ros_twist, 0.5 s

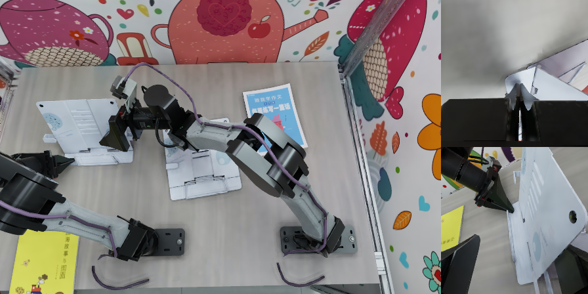R 285 322 131, 6 99 -12, 91 -11 -40, 87. L 237 486 15, 47 -12 -87, 88 2 47, 0. Camera -23 28 810, 35 0 -94, -2 -100 -1

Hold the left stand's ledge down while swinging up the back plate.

right_twist: {linear: {x: -0.029, y: -0.001, z: -0.002}, angular: {x: 0.00, y: -0.20, z: 0.01}}
right_gripper: {position: 0.087}
left_twist: {linear: {x: 0.000, y: 0.000, z: 0.000}, angular: {x: 0.00, y: 0.00, z: 0.00}}
left_gripper: {position: 0.000}
